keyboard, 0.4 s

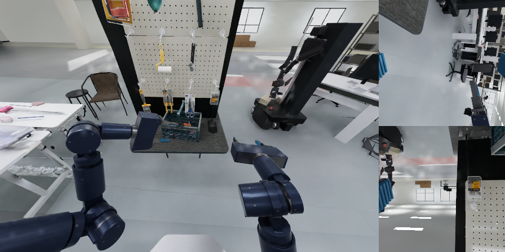R 259 406 379, 14 40 91, -99 0 15, 92. L -84 389 414, 76 45 46, 41 -89 19, 92. Base. Head 0 40. Camera 727, 0 64 77, 100 -1 0

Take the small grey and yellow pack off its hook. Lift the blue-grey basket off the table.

R> x1 B 20 1 0.2
